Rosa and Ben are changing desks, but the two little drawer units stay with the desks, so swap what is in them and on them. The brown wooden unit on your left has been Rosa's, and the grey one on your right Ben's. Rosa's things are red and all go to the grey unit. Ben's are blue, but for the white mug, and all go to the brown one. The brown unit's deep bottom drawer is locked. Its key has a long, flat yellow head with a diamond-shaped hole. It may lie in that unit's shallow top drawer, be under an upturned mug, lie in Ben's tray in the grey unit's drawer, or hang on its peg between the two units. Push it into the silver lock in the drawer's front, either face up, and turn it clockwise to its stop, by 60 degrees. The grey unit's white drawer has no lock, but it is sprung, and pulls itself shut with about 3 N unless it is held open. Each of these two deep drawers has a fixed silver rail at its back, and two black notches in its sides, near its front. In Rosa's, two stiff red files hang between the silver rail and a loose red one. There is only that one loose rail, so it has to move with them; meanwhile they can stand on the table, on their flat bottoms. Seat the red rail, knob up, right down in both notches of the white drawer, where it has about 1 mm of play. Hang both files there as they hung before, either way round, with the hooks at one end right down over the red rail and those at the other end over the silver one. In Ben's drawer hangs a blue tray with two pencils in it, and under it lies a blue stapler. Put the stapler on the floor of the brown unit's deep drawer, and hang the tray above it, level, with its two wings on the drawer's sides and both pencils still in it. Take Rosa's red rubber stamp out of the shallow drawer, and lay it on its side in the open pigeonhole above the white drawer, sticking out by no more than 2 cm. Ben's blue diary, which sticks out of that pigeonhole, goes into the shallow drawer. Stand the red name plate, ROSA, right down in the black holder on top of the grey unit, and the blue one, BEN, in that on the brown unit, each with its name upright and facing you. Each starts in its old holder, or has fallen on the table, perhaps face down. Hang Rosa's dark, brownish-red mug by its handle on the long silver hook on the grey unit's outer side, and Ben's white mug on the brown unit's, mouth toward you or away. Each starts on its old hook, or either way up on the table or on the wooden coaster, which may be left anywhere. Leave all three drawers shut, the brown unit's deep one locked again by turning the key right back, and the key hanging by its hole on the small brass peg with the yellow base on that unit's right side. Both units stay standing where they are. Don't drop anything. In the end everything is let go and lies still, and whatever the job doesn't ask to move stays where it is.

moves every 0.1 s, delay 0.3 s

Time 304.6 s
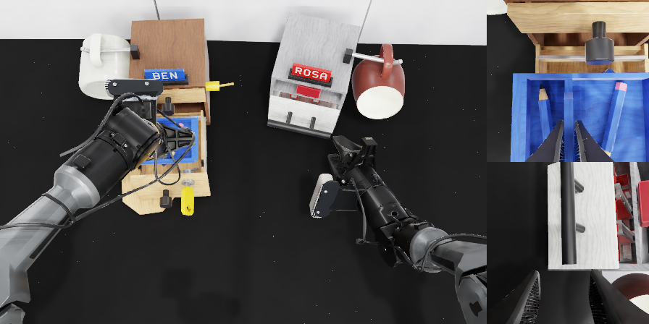C566 R539705350469542585515414548034 L463693346499591542600499504006

L504503501
L504500501
L504499501
L503499501
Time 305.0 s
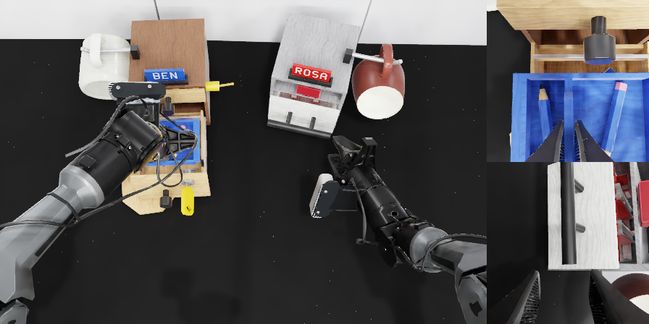C566 R539705350469542585515414548034 L463696347499591542600499504006

L503498501
L503498501
L502498501
L501498501
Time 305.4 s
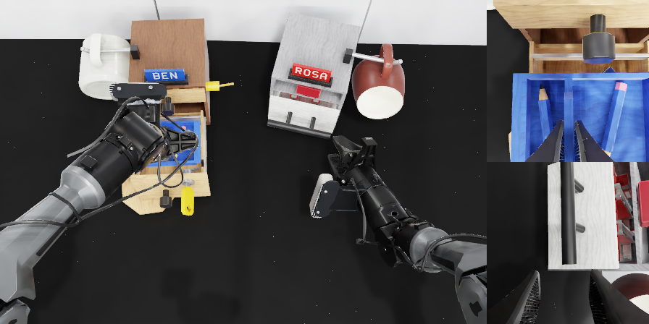C566 R539705350469542585515414548034 L464696347499591542600500504006

L501498501
L501498501
hold
hold
hold
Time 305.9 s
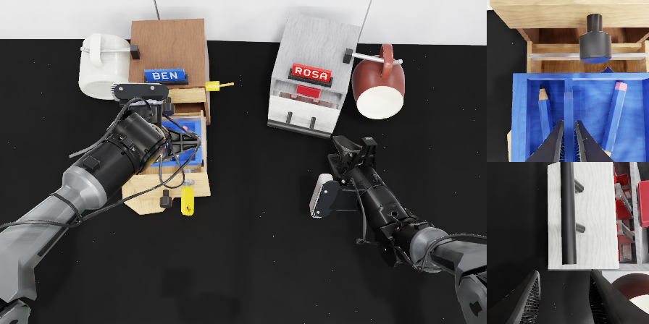C566 R539705350469542585515414548034 L464696347499591542600500504006

hold
L499504500
L499507500
L500509499
L501511498
L500512497
L500511497
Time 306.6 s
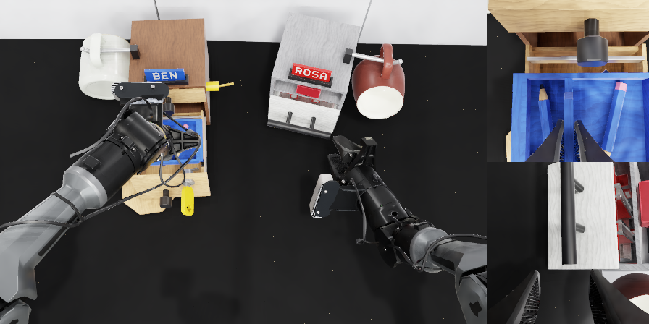C566 R539705350469542585515414548034 L465696347499590543600499504006

L499511497
L499511498
L499511498
L499511498
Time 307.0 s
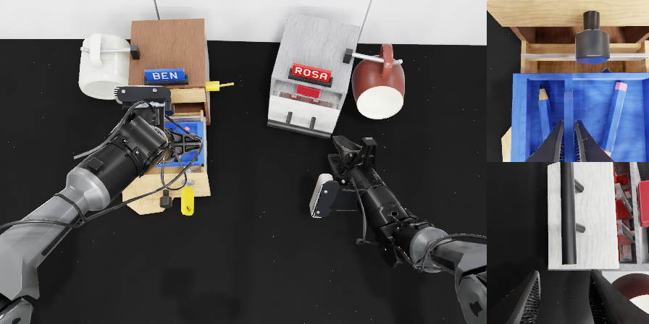C566 R539705350469542585515414548034 L465698347499590543600499504006

L499509498
L499507498
L499505498
L499504498
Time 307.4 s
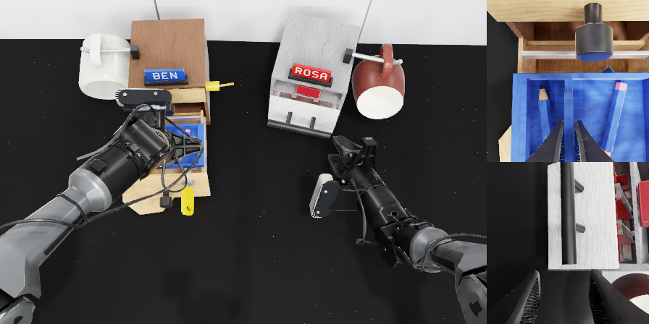C566 R539705350469542585515414548034 L465700347499590543600499504006

L499504497
L499504498
L499502498
L499502499
L499502499
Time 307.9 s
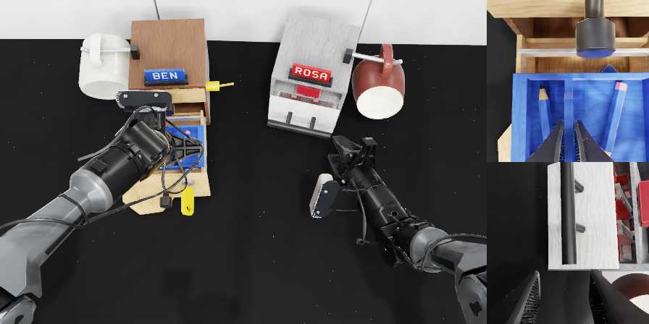C566 R539705350469542585515414548034 L465701347499590543600499504006

L499502499
L499502499
L499502499
L499502499
L499501499
L499501499
hold
R493499497499501505500 L499501499499500500517
R486499494497503511500 L499501499499500500517
R481498492494505517500 L498489493500500499513
R478498490493506521500 L498474489
R481497491493507521500 L486468485502502499500
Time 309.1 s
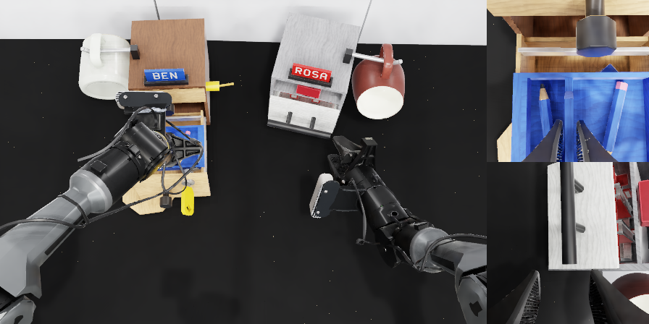C566 R538705350469542585517414549034 L465702347499590543600499503015

R483497491494506519500 L477466483504503499500
R485496493495506517500 L472471484505504499500
R485495493496506517500 L467474485506504499500
R485495493495506517500 L467474486506504498500
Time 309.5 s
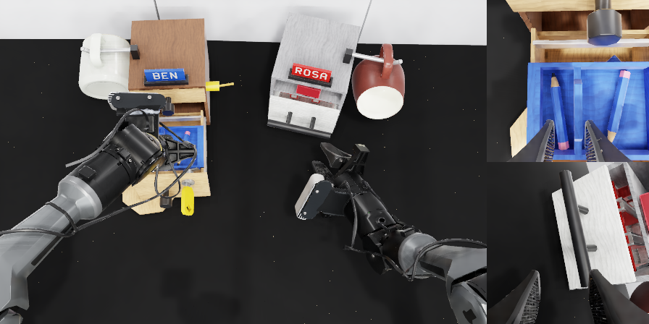C566 R532706347466542584536423553034 L462696343499590543600500502022

R485495493495505516500 L468473487507505497500
R485495493495505516500 L468474487508506497500
R485495493495505516500 L468474486508506497500
R485495493495506516500 L469475485508506498500
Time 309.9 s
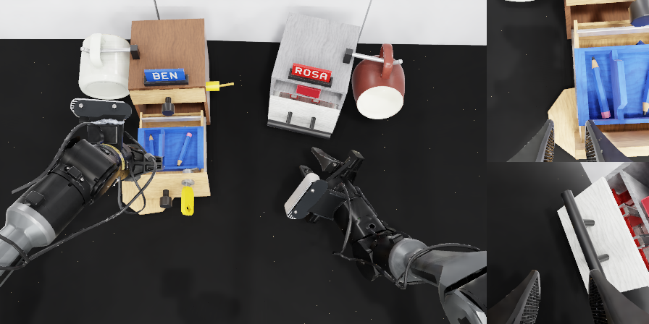C566 R527705344464541583551434555034 L451689337501588547600501497022

R485495493496506516500 L470477482509506498500
R485495493496506517500 L471479478509506498500
R486495493496505517500 L472480477509506498500
R485497493495505516500 L475483474509507498500
